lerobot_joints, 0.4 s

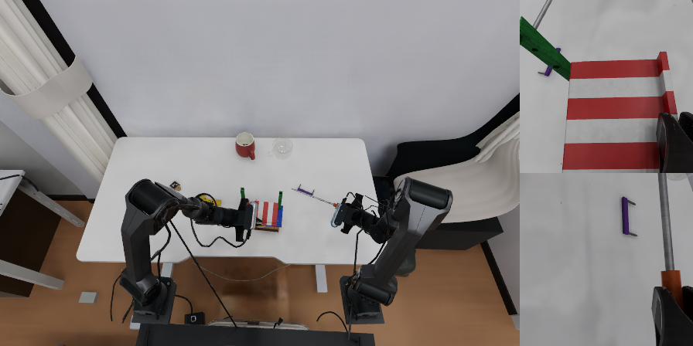R joints -25 115 -19 -50 -49 -51, 305 -301 136, 65 33 -68, 76 -34 56, 11. L joints -33 115 -38 58 -36 4, 235 0 153, 12 -72 -68, -96 10 -27, 5. Camera -135 -16 1090, 52 1 -85, 1 -100 -1
{"right_j1.pos": -24.8, "right_j2.pos": 115.1, "right_j3.pos": -19.5, "right_j4.pos": -49.5, "right_j5.pos": -49.3, "right_j6.pos": -50.5, "right_grip.pos": 11, "left_j1.pos": -33.4, "left_j2.pos": 114.8, "left_j3.pos": -37.8, "left_j4.pos": 58.3, "left_j5.pos": -35.7, "left_j6.pos": 3.9, "left_grip.pos": 5}

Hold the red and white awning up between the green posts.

{"right_j1.pos": -30.9, "right_j2.pos": 112.2, "right_j3.pos": -19.7, "right_j4.pos": -62.8, "right_j5.pos": -51.9, "right_j6.pos": -59.3, "right_grip.pos": 0, "left_j1.pos": -32.8, "left_j2.pos": 114.5, "left_j3.pos": -37.7, "left_j4.pos": 58.7, "left_j5.pos": -35.4, "left_j6.pos": 3.3, "left_grip.pos": 0}
